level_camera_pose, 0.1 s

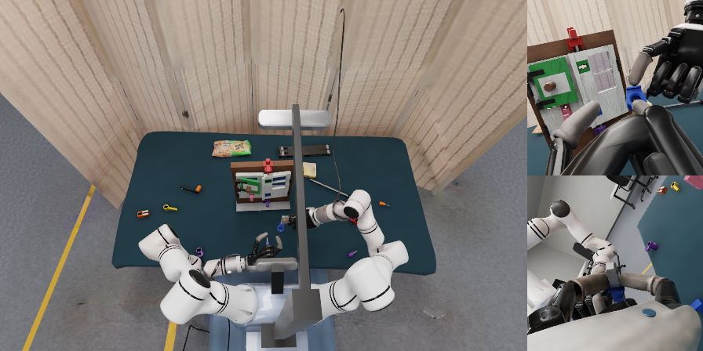R 74 1046 419, -96 13 -23, 1 89 47, 9, tips 14 97 112, 5 112 147, -8 78 94, -25 82 77, -43 76 77. L 32 1046 363, 31 -13 94, 93 24 -27, 32, tips 20 94 119, 44 122 142, 34 75 79, 51 74 70, 61 80 51. Camera 1255, 0 86 51, 100 0 0
R518761355404513477501589547009t500500500i500500500m500500500r500500500l500500500 L508761341531487594593524473032t500500500i500500500m500500500r500500500l500500500

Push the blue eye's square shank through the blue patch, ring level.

R516760355403509478498589545000 L508761341531487594593524473038t500500499
